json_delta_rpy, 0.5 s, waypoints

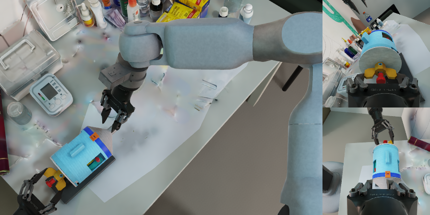R 477 -55 259, -9 49 -87, 99 13 -3, 34. L 481 153 120, 38 -85 -36, -78 -9 -62, 78. Camera 126 24 1280, 28 -21 -94, -59 -81 0

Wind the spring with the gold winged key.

{"right": {"position": {"x": 0.7, "y": 0.1, "z": 0.1}, "rotation": {"roll": 0.0, "pitch": 0.1, "yaw": -0.2}}, "left": {"position": {"x": 0.1, "y": -0.1, "z": 1.4}, "rotation": {"roll": 3.7, "pitch": -34.0, "yaw": -2.0}, "grip": 0.72}}
